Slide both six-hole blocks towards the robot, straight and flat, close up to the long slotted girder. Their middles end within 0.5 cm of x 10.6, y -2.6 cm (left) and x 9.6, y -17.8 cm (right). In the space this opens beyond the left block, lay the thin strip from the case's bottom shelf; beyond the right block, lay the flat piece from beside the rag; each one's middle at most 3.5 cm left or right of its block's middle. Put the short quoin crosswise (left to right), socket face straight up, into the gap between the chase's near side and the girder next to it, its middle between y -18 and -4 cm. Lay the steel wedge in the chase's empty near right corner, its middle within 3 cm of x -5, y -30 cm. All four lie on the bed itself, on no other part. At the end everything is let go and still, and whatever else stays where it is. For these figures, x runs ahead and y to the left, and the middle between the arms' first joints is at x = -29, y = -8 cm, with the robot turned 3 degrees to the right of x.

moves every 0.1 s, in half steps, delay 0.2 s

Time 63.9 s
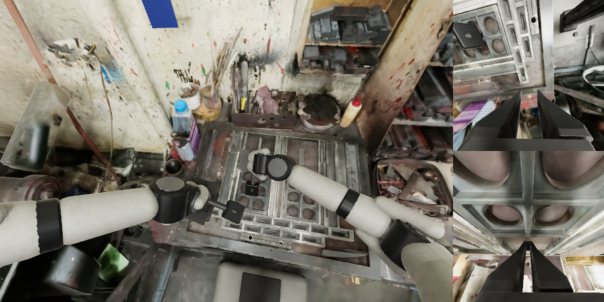C560 R513681345511586549402501521008e574615263 L473655294500600500463500407028e422549249

R500512494
R500510494
R499506496
R499504497
hold
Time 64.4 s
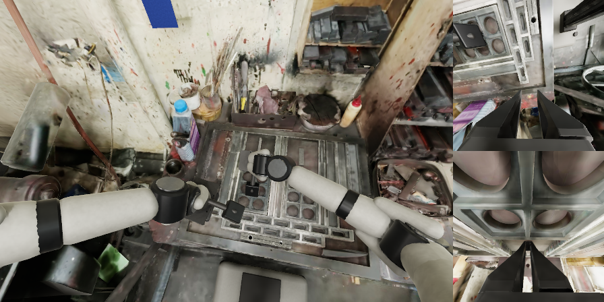C560 R513682345511586549402500521008e574615263 L473655294500600500463500407028e422549249

hold
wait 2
R502498501500502500518
R500498500500500500518
R500498500500500500516
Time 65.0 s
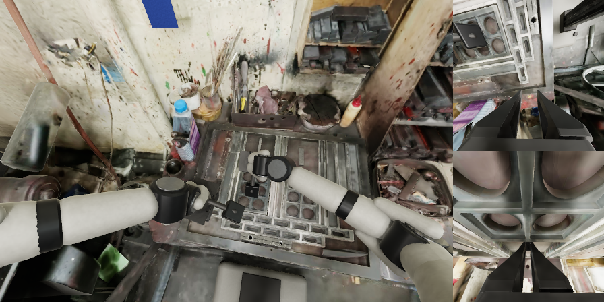C560 R513682344511587549402500521009e574615263 L473655294500600500463500407028e422549249

R501494504
R501494504
R503494505
R501496503
